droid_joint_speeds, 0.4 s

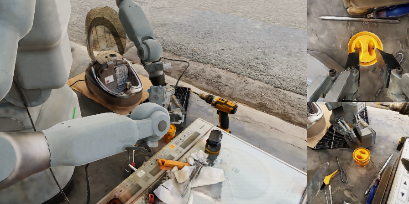R joints -66 35 6 107 25 -14 -40, 382 -106 277, 31 77 -56, 92 -38 -1, 100. L joints -6 -50 84 -94 -72 28 -5, 430 41 147, 21 -39 -90, -87 -49 1, 22. Camera 219 -792 828, 14 80 -58, 99 -17 1

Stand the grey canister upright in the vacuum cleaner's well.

[0.00, 0.00, 0.00, 0.00, 0.00, 0.00, 0.00, 0.00, -0.29, 0.17, 0.29, 0.16, 0.48, -0.28, 0.71, 0.72]
